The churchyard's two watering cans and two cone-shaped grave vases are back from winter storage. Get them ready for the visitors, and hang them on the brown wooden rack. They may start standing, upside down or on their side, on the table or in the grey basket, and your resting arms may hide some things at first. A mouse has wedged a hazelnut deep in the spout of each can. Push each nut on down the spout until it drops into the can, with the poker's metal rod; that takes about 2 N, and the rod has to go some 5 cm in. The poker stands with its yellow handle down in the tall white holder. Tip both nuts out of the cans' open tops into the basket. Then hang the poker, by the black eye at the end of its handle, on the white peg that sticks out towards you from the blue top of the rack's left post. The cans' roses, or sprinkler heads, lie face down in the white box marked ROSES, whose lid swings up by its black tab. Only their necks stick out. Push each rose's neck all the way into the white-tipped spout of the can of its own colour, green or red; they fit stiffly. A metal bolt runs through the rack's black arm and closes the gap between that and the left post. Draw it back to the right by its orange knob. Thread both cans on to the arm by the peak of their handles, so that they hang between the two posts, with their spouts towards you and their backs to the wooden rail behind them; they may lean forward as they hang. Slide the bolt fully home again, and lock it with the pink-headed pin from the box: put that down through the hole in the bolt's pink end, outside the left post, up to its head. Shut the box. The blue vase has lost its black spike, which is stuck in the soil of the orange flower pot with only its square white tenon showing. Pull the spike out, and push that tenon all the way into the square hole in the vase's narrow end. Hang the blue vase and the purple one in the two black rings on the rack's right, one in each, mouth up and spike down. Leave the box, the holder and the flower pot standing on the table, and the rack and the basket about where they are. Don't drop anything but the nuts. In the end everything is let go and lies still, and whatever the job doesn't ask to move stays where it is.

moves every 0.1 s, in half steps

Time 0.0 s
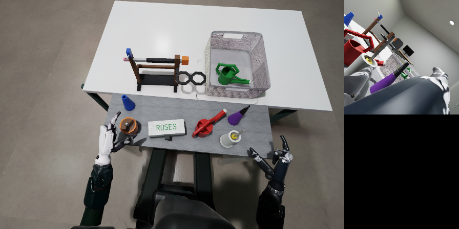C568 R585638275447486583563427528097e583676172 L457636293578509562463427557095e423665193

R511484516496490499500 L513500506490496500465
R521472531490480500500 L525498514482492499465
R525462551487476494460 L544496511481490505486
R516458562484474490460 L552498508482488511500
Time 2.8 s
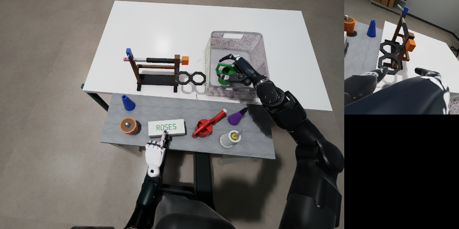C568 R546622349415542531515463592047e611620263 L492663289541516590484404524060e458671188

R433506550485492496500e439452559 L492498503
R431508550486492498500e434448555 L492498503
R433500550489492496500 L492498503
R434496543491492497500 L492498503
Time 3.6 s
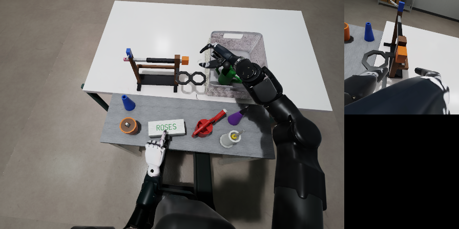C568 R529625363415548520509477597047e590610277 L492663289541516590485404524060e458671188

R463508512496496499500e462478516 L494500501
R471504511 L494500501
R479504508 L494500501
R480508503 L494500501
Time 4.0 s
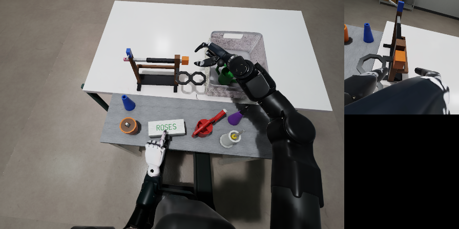C568 R525625365415549518508478597047e585607279 L492663289541516590485404524060e458671188

R482512501 L494500501
R482510501 L496500501
R482510503
R488508502
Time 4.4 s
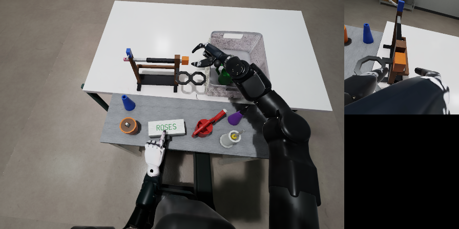C568 R522627365415549518508479597047e583607279 L491663289540516590485404524060e458671188

R492506499e494490503
R496504499e498490502
hold
hold
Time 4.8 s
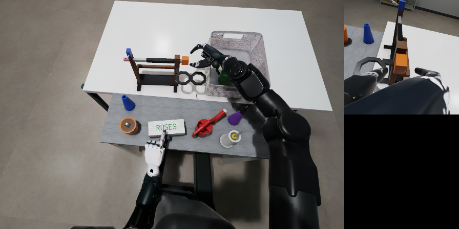C568 R520628365415549517507479597047e582606280 L491663289540516590485404524060e458671188

hold
hold
hold
hold
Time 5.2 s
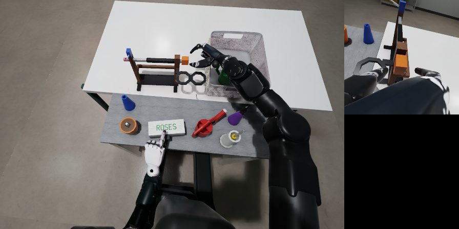C568 R520627365415549517507478597047e582606280 L491663289540516590485404524060e458671188

hold
R494510501498498500500
R486516502
R482520501
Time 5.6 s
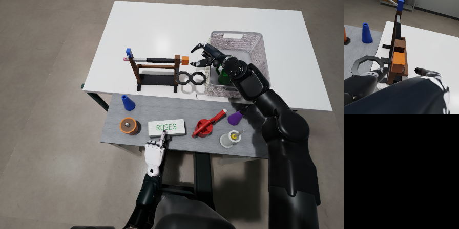C568 R520628366415549518507478597047e581607280 L491663289540516590485404524060e458671188

R475520496
R477518498
R482514499
R482512499
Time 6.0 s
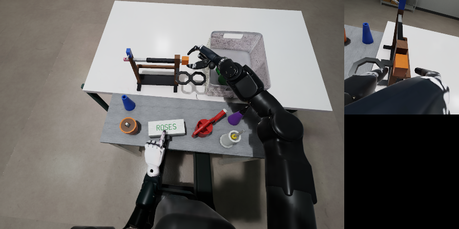C568 R517630366414549517507479597047e579608280 L491663289540516590485404524060e458671188

R482512499
R486510500
R490508500498498500460
R494506499498498500460
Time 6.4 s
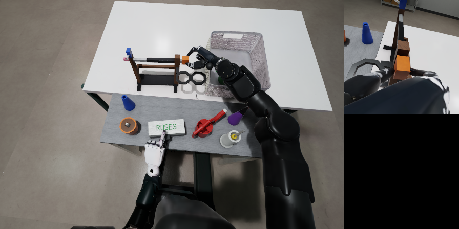C568 R515632366414549516506479598022e577609281 L491663289540516590485404524060e458671188

R496502499500500500485
R496502499500500500484
R498504500500500500484
R498504500
R496504499e498492500
R496504499e498492500
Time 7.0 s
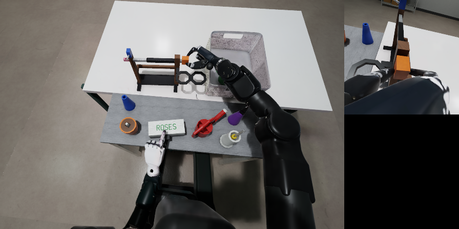C568 R516632366414548516506479598022e577608281 L491663289540516590485404524060e458671188

R496502499
R496502499
R496504499
R496504499
R496504499
R516504499
R538504500
R559506498
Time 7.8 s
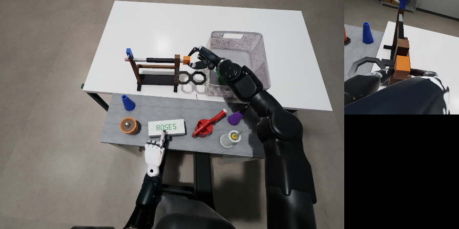C568 R518632366414548516506479597022e579608280 L491663289540516590485404524060e458671188

R575506498
R581506499
R579508499
R555508499
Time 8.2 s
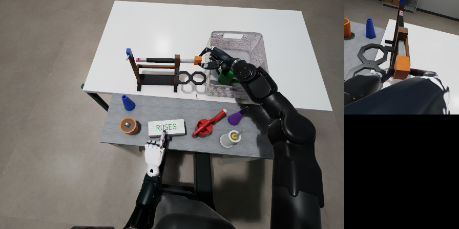C568 R530632366414548515505478597022e587608278 L491663289540516590485404524060e458671188

R546508498
R544508499498500500490
R547508500
R540508499
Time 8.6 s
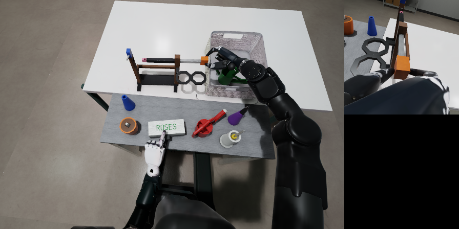C568 R537632365413547515505478598022e590608277 L491663289540516590485404524060e458671188

R533508501
R531508501
R526510500
R524510500
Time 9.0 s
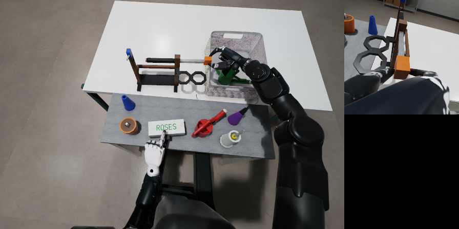C568 R540632365413547515505478598022e592608276 L491663289540516590485404524060e458671188

R524510500
R526510500
R522510500
R518510501
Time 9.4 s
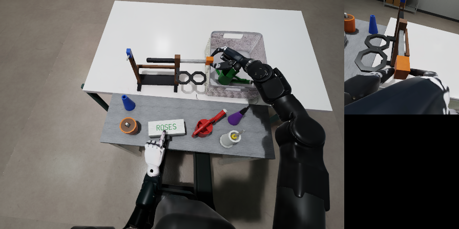C568 R542632365413547514504478597022e592608276 L491663289540516590485404524060e458671188

R516510501
R516510501
R516510501
R516510501
R516510501
R516510501
R516510501
R516510501
R516510501
R516508501498504498528
R516510501498504498528
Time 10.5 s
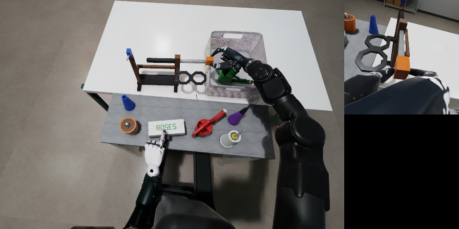C568 R543632365413547515505478597029e592608276 L491663289540516590485404524060e458671188

R516510501498504498518
R504506499498502498506
R496502501
hold
R496502499
R508494497
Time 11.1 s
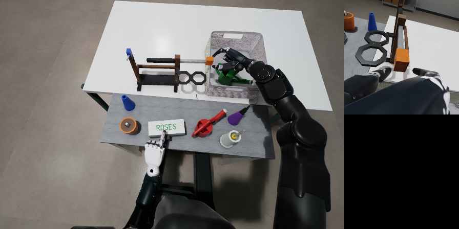C568 R545633365413548516506479598037e593608275 L491663289540516590485404524060e458671188

R517490495
R520488497
R516488497
R510488496
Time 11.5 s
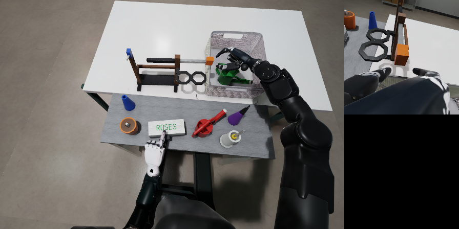C568 R550632365414549516506479598038e596607274 L491663289540516590485404524060e458671188

R510488496
R510488496
R508486497
R508486497
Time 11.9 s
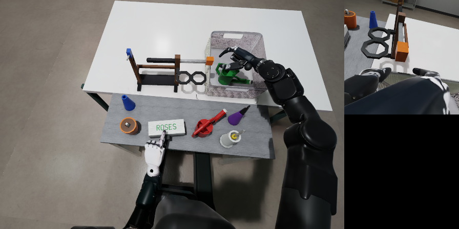C568 R552631364414549516507480598038e597607274 L491663289540516590485404524060e458671188

R504486497
R498490498
R494492499
R490492500
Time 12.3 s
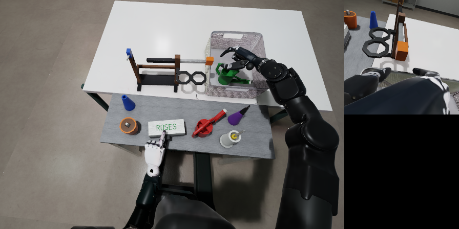C568 R554630364414549516507480598038e598606273 L491663289540516590485404524060e458671188

R490494500
R490492500
R489492498
R489494498
R490494500
R492494499
R490494500
R489494498
R489494498
R490494500
R492494499
R489494498
R489494498
R492494499
R492494499
R490494500
R489494498
R489494498
R490494500
R492494499
R492494499
R490494500
R490494500 L498482502500498500500
R489494498 L499464504502496500500
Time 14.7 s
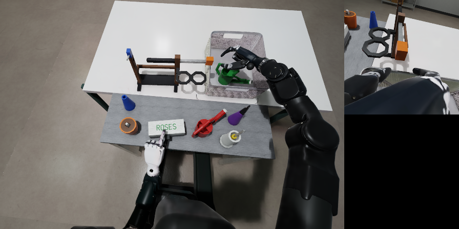C568 R554630364415549516507480598038e598606273 L491661290540516590484404524060e458671189

R489494498 L498446512
R490494500 L499438520
R490494500 L499436531
R489494498 L498436539
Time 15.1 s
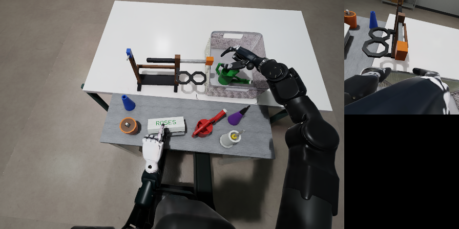C568 R554630364415549516507480598038e598606273 L490652294539517590484404525060e458672191

R489494498 L498442551
R489494498 L497448557
R490494500 L497462557
R490494500 L498472551
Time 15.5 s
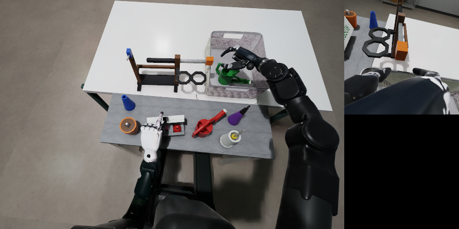C568 R554630364415549516507480598038e598606273 L489644304539516591484404523060e459674201

R489494498 L499482543
R489494498 L500490535
R490494500 L501496528
R492494499 L500500524
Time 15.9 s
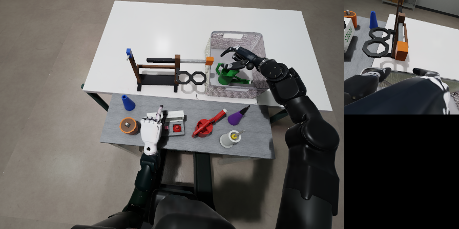C568 R554630364414549516507480598038e598606273 L489643310539515591484404522060e459675207

R490494500 L499500520
R490494500 L499500518
R489494498 L499500516
R489494498 L499500516
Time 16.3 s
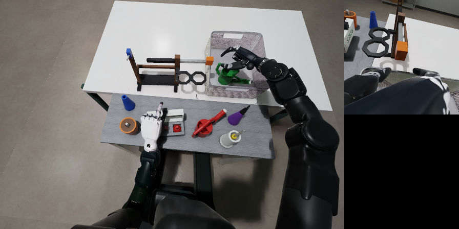C568 R554630364415549516507480598038e598606273 L489643313539515591484404523060e459675210

R490494500 L501500516
R492494499 L500500510
R489494498 L501500504
R489494498
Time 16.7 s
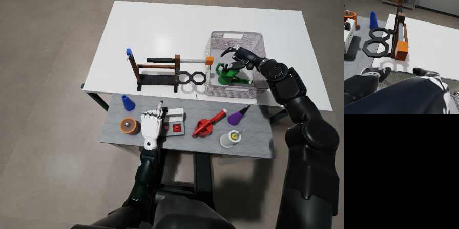C568 R554630364414549516507480598038e598606273 L489643314539515591484404523060e459675212

R490494500
R492494499
R492494499
R490494500
R490494500
R490494500
R489494498
R489494498
R490494500
R492494499
R492494499
R490494500
R490494500
R490494500
R489494498
R489494498
R490494500
R490494500
R490494500
R489494498
R489494498
R490494500
R490494500 L499496484
R490494500 L499494470
R490494500 L499498472
R490494500 L496504476
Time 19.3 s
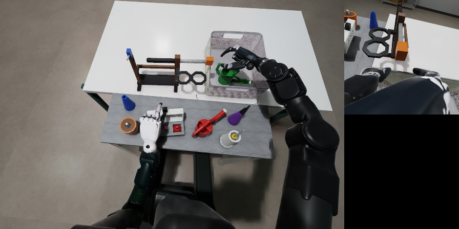C568 R554630364414549516507480598038e598606273 L488642311539514591483404522060e458675209

R492494499 L494504477
R492494499 L496502478
R489494498 L497504480
R489494498 L497502482
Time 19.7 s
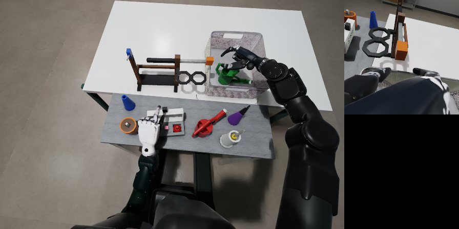C568 R554630364415549516507480598038e598606273 L487641308538514591483404522060e458675206

R490494500 L497502482
R490494500 L499502482
R489494498 L500504486
R489494498 L503506491
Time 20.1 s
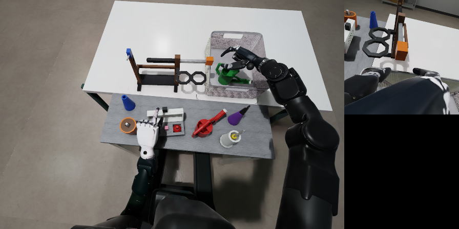C568 R554630364414549516507480598038e598606273 L486641306538514591483404522060e457674203

R490494500 L503504495
R492494499 L506502497
R490494500 L506502497
R490494500 L506504497
R490494500 L504504497
R490494500 L504502497
R490494500 L503502495
R490494500 L506502497
R494496499 L506502497
R494496499 L504502497
R494496499 L504502497
R494496499 L506502497
R494496499 L506502497
R494496499 L504504497
R494496499 L504502497
R492496499 L506502497
R492496499 L506502497
R494496499 L504502497
R494496499 L504502497
R494496499 L504502497
R494496499 L506502497
R494496499 L506502497
R494496499 L504502497
R494496499 L504502497
R492496499 L504502497
R499484472498494502500 L504502497
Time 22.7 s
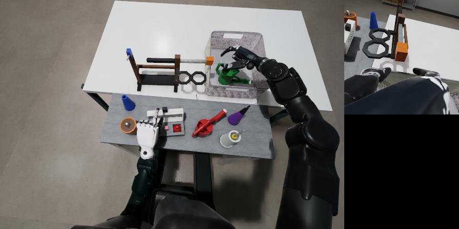C568 R553629363414549515505479598038e599606273 L486641305538515591483404522060e457674203

R509474446494490503500 L504504497
R518482461494496503500 L504502497
R534488462494500501487
R529488444492496501487
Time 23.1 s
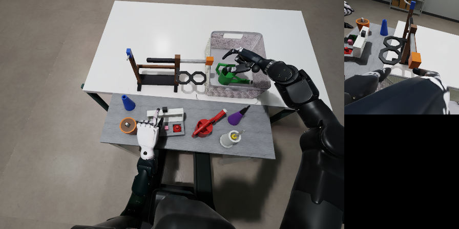C568 R553625356412547509500480598038e606604269 L486641305538515591483404522060e457674203

R529488430490494502495
R530496459492500501500
R529500457492498501500
R525502441492494501500
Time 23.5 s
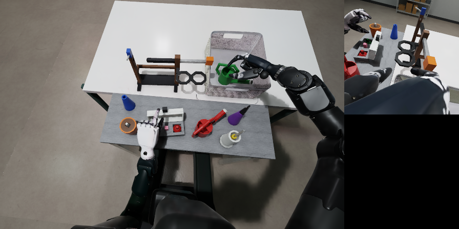C568 R556622345411545503495483598032e615602262 L486641305538515591484404523060e457674203

R528502426490492502500
R529504457492500499500
R529508457492500499500
R525510441490496502500
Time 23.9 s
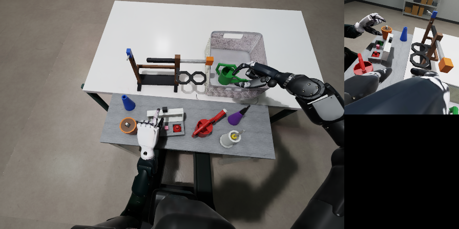C568 R559621334410544497489485598032e622601255 L487641305538515591484404523060e457674203

R526514427490492502500
R525512455492498501500e527512465
R523514456494496501500e525514466
R521520442492494501500
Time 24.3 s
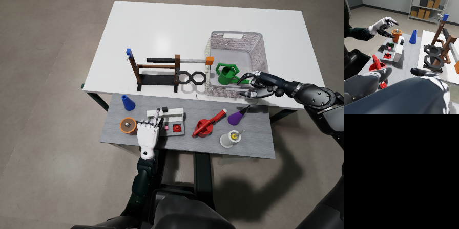C568 R562621324409541490484488598032e628602248 L487641305538515591484404523060e457674203

R524528427490492502500
R520518452494496501500
R519520452494494503500
R517524441494492503500
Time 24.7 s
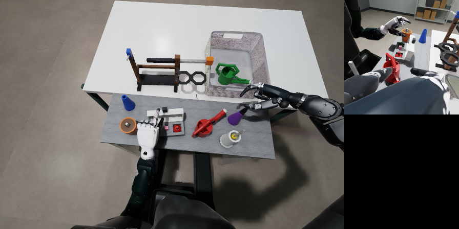C568 R566626312410540483479493597032e633603240 L487641305538515591484404523060e457674203

R521530428492490503500
R519522452494494503500
R517526455494496503500
R515532445494492503500
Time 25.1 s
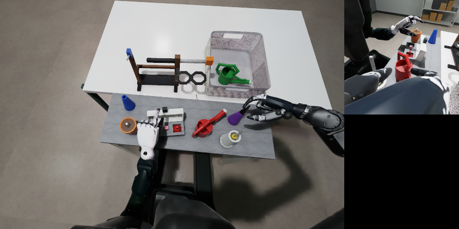C568 R569630302410537477474495596032e636605233 L487641305538515591484404523060e457674203

R518536436492490503500
R514526459494496501500e511520470
R507524468496498501500e508522474
R505528467496496501500
